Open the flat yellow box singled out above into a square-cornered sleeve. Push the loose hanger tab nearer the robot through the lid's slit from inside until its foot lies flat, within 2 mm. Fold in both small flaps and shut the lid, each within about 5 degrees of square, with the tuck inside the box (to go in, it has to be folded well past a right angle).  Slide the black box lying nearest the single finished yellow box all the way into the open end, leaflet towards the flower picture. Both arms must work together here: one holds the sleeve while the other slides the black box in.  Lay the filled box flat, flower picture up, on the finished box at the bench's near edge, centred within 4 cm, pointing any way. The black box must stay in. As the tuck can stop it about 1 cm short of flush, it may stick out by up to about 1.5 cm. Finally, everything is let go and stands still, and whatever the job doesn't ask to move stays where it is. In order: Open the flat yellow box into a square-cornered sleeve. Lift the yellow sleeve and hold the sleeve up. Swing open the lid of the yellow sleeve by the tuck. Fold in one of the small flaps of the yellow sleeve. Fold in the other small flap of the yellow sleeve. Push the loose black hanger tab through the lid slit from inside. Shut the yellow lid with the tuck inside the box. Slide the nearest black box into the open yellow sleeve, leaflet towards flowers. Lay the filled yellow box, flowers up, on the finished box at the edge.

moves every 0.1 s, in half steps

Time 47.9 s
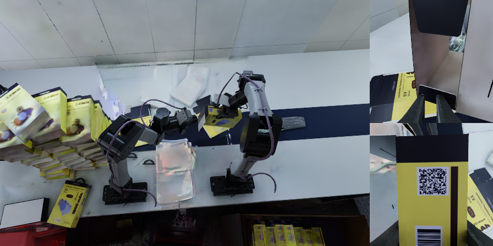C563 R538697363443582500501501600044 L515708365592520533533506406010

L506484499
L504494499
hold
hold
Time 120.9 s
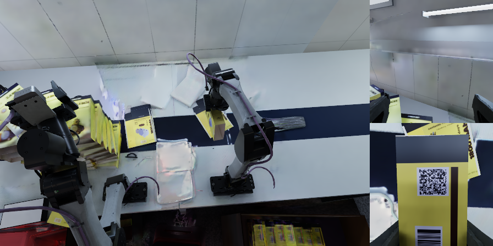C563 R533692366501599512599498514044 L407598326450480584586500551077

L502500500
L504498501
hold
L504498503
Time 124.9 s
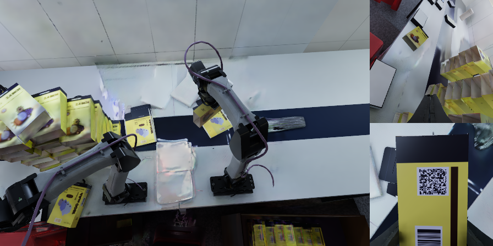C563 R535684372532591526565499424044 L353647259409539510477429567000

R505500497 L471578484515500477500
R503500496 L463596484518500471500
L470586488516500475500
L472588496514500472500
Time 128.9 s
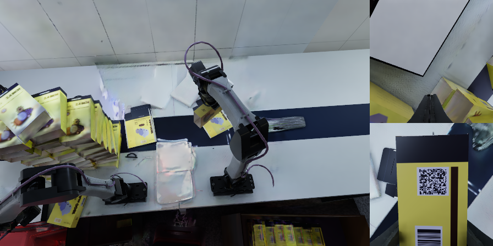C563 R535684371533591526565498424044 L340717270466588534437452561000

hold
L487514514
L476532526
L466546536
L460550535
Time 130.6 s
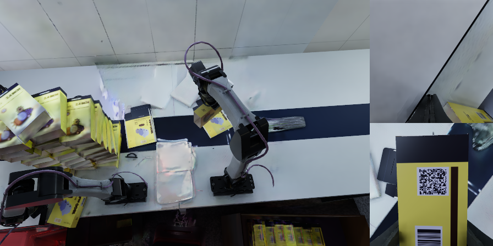C563 R535684371533591526565498424044 L334735277466587537439450561000

L500504459
L500504469
L503464464500496500500
L509426449505494503500
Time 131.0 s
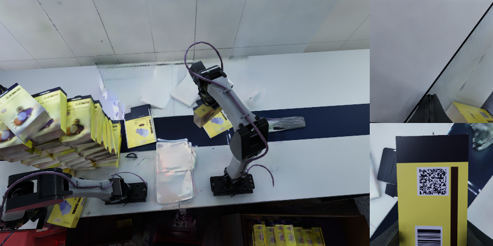C563 R535684371533591526565498424044 L336734274467587537438450561000

L513418427516488513500
L513416419527488526500
L514430423533488536500
L514442433538490543500
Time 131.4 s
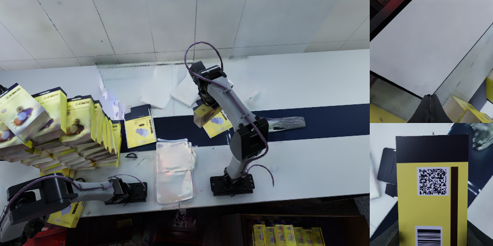C563 R535684371533591526565498424044 L339727259456580542436440548000

L512448441535492548540
L512450445534492552540
L506454440527490557540
L505460438525488558536
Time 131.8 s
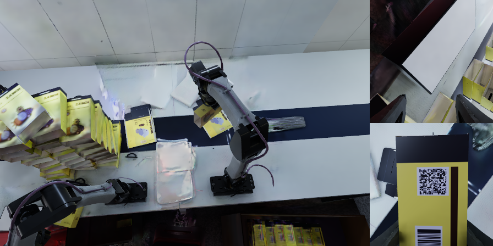C563 R535684371533591526565498424044 L344723248439563547445423532054

L505476438522486560529
L503486435520484559511
L502506443518484561500
L497516448516484561500
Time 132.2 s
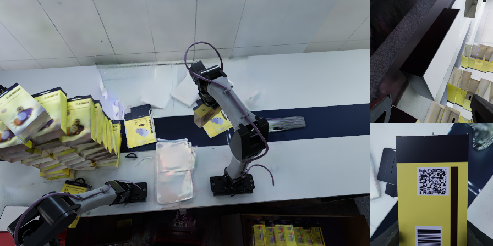C563 R535684371533591526565498424044 L347728240422543545460410516074

L491506463510490551500
L490496481505496544500
L489482494500500541500
L495486503501502535500
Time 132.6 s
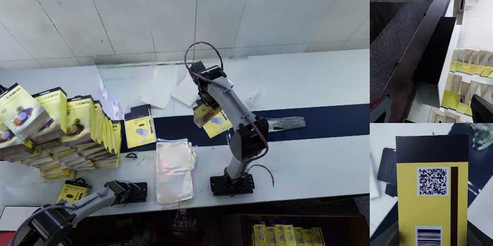C563 R535684371533591526565498424044 L348733239414529543472404509074

L501492504504502529500
L500488502501502527500
L498484500499502524500
L500484500499502522500
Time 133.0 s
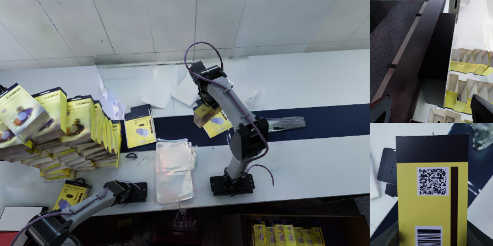C563 R535684371533591526565498424044 L348736241412522543479402505074

L500486500500504520500
L502488502500504518500
L504488503500504518500
L502484500499504516500
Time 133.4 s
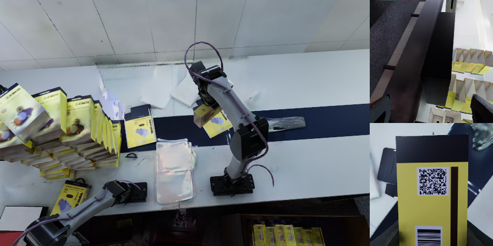C563 R535684371533591526565498424044 L348738242411517543482402503074

L502480498497504514500
L501476496495504513500
L501478496496504511500
L502480498496504509500
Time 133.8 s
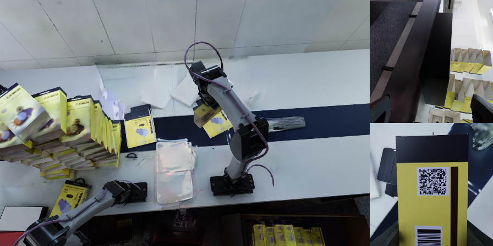C563 R535684371533591526565498424044 L348737242411516543484401504074

L502482498498504510500
L502486498498504508500
L502490498499502506500
L502496498
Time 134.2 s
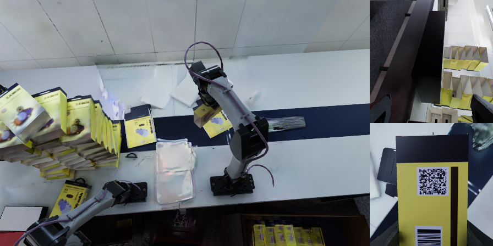C563 R535684371533591526565498424044 L348735242411513544488401505074

hold
hold
hold
hold
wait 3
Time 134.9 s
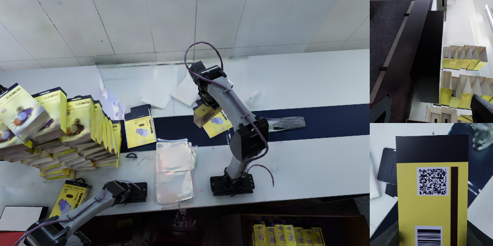C563 R535684371533591526565498424044 L348735242411512544489401505074

L489506504498496498511
L476506509498494498511
L465508513498492498506
L456506513496492499500
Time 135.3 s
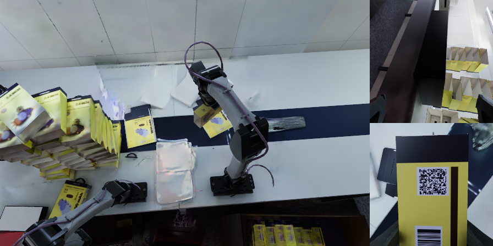C563 R535684371533591526565498424044 L346737244411513543487401503084

L453502509494492501500
L454500505494490501500
L464496497494492501500
L464496495493492503500
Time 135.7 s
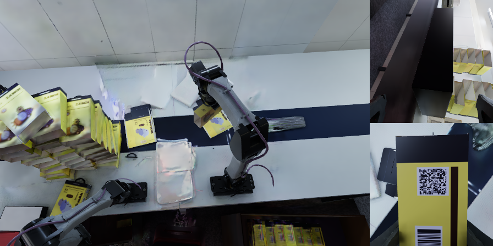C563 R535684371533591526565498424044 L342738247411514543486401502084

L465496493493492503500
L464498497493494503500
L472498498495496503500
L473496494495494503500
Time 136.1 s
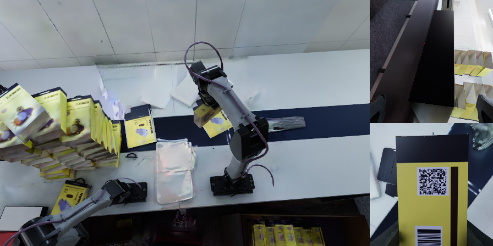C563 R535684371533591526565498424044 L339738247410514542486401502084

L473498494495494503500
L470498498493494503500
L469498500493496503500
L474496499493496503500
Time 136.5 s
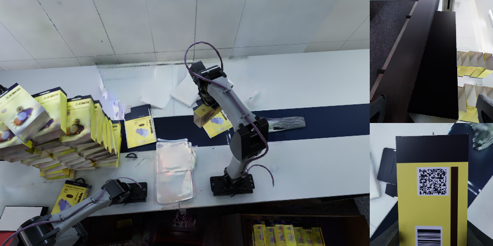C563 R535684371533591526565498424044 L337739248410514542486401503084

L479496494495496503500
L483496492495496503500
L485496493495496503500
L485494493493496503500
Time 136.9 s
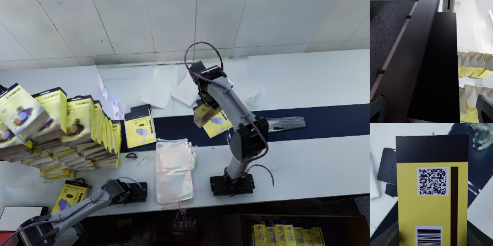C563 R535684371533591526565498424044 L336739248410514541486401502084

L485494493493496503500
L489494496495496503500
L493494496
L496496497
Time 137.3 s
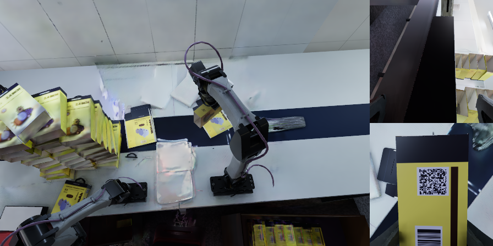C563 R535684371533591526565498424044 L334738248409514540487401504084

hold
hold
hold
hold
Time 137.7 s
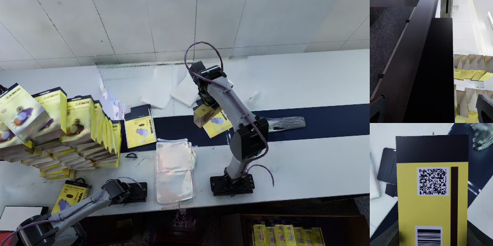C563 R535684371533591526565498424044 L334738247409514539487401505084

L498500508500500500485
L495500513500500500485
L495502513500502500480
L500504508500500498487
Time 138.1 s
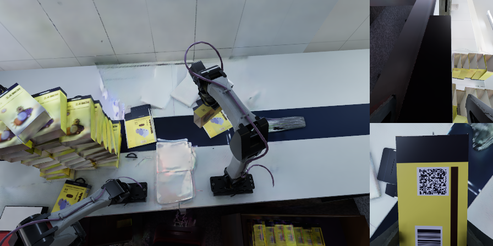C563 R535684371533591526565498424044 L333738249409513540488401505062

L504504503500500498493
L504504503
L504504503
L504504503
L504504503502500498467
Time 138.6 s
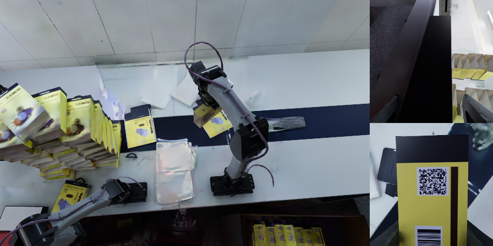C563 R535684371533591526565498424044 L333738249409513540488401505050

L504504503502500498467
L504504503502500498482
L504506503503500496486
L504506503503500496486
L504506503503500496486
L504506503
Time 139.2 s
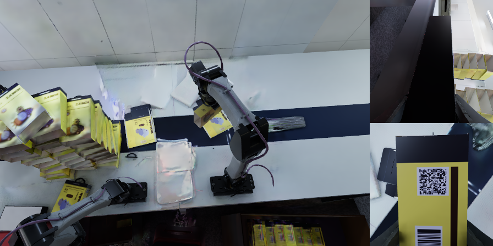C563 R535684371533591526565498424044 L333738249409513539488401506040

L504506503
L504506503
L504506503
L505486497
L506466493
L507446487
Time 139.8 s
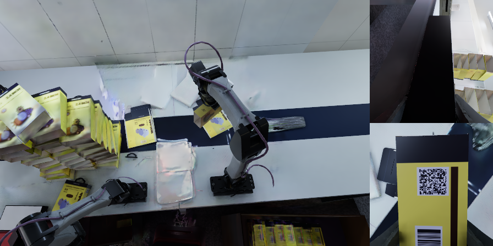C563 R535684371533591526565498424044 L334736249409515540485401504039

L505432485
L505422478
L503416474494502507488
L498426479491504512488
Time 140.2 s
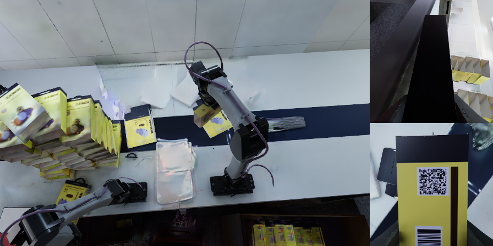C563 R535684371533591526565498424044 L335731248410518539480402499038

L497440487488506516488
L495456493488506516490
L495458495488506516490
L493456492486506518490
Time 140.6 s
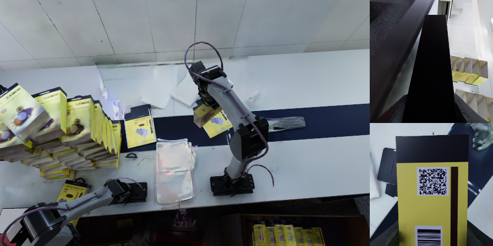C563 R535684371533591526565498424044 L336729247410519539479402498038

L493454492486506518490
L491456492486506518490
L492460490487504516490
L491470492489502512490
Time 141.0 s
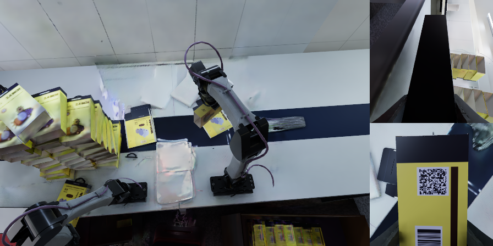C563 R535684371533591526565498424044 L335725247410516540484401502038

L493482492492500507490
L497492495
L498498498
hold
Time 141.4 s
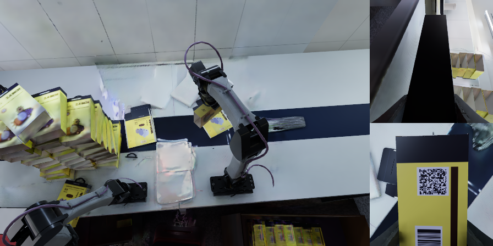C563 R535684371533591526565498424044 L335723246410514540487401505038

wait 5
L498504498
L498504498
L498504498
L490458488494500507490
L481414475487500516490
L478372469479500522490
L480354469477500524490
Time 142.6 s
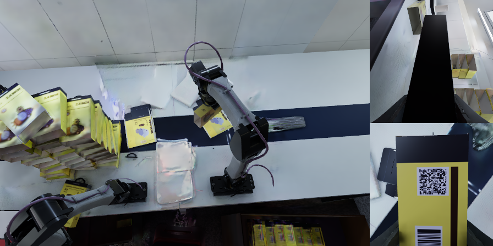C563 R535684371533591526565498424044 L332709242408509539496401514038

L492360482479500520490
L498372489482500517490
L504376499483502515490
L508374502483502515490
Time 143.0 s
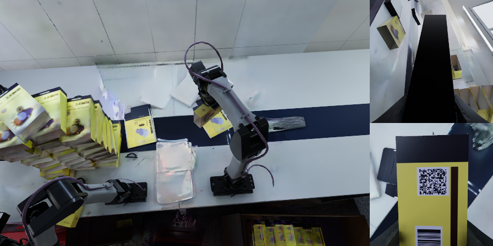C563 R535684371533591526565498424044 L331685240407502538509404528038

L515370507482500517490
L520370512482500517490
L526374520483500515490
L530374523481500514490
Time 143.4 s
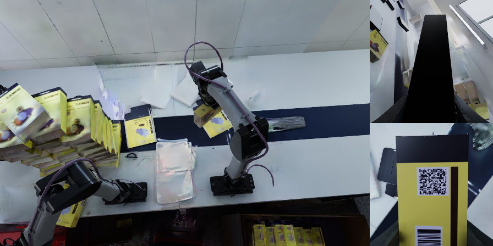C563 R535684371533591526565498424044 L335662243408496538520410540038

L537376530481498514490
L540380535480498516490
L540386543483498515490
L541390547483498515490
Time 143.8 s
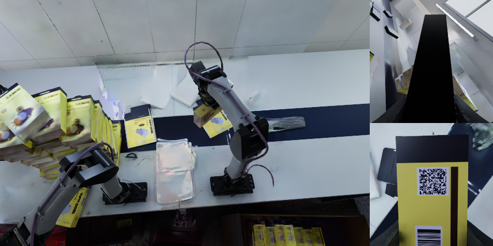C563 R535684371533591526565498424044 L343640251409491540530420551038

L541396556485500515490
L541400566485500515490
L541408576484502517490
L542412582484502517490
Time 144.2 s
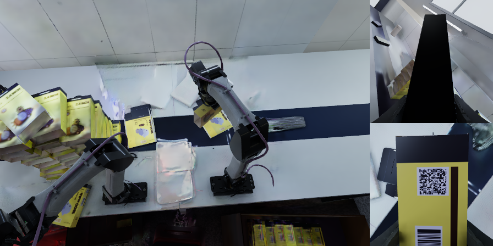C563 R535684371533591526565498424044 L352622264411486544541431560038

L543418585486502518490
L542422582488502518490
L535438569492500517490
L525450554497498514490
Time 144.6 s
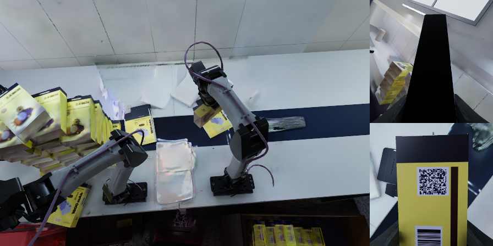C563 R535684371533591526565498424044 L363609281417481553553446565038

L520460541499496512490
L504474519505492507490
L506474520505494507490
L511470525504494509490
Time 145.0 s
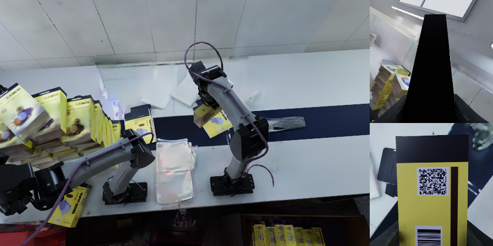C563 R535684371533591526565498424044 L368605290420478556559452565038

L517466534502496511490
L515468526502496511490
L513472517504494509490
L506480509505494507490
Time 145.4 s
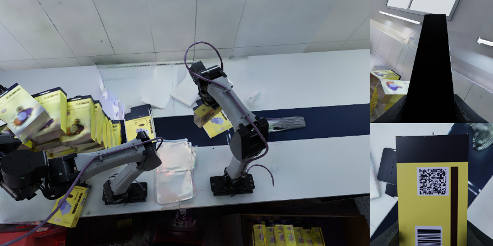C563 R535684371533591526565498424044 L376599299425474561566460564038

L497486505507494504490
L493488503507494504490
L494486499507492504490
L493484496507492504490
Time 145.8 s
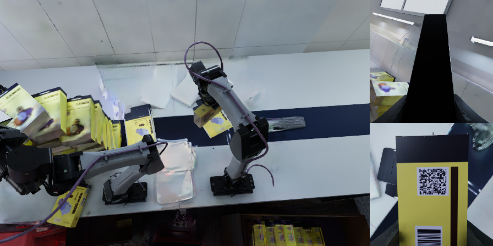C563 R535684371533591526565498424044 L379598303427472563569463563038

L493484494508492502490
L491486494508492502490
L491488496506492501490
L491488496506494501490
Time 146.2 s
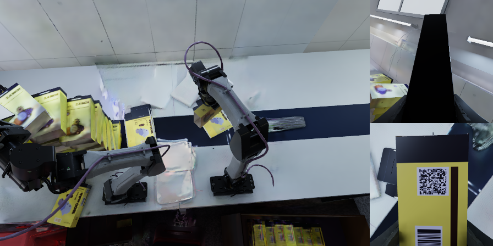C563 R535684371533591526565498424044 L381597305429471564570465562038

L488490491506492499490
L482492488508492500490
L481494486509490498490
L479494485509492498490
